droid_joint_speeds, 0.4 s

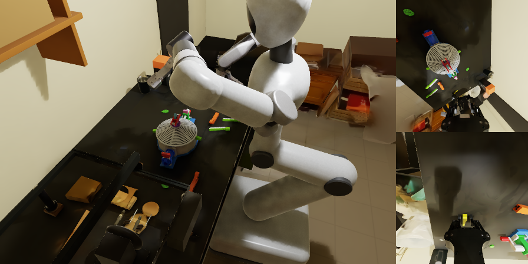R joints 92 83 -125 -105 -73 -43 22, 330 -393 14, 17 3 -98, -12 99 1, 27. L joints -130 26 113 -101 119 -31 41, 412 -37 347, 24 -43 -87, 86 -32 39, 37. Camera 44 879 976, 21 -69 -69, -96 -29 0

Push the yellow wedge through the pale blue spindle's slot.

[0.00, 0.01, 0.00, -0.01, 0.00, 0.01, 0.00, 1.00, 0.00, 0.00, 0.00, 0.00, 0.00, 0.00, 0.00, 0.46]
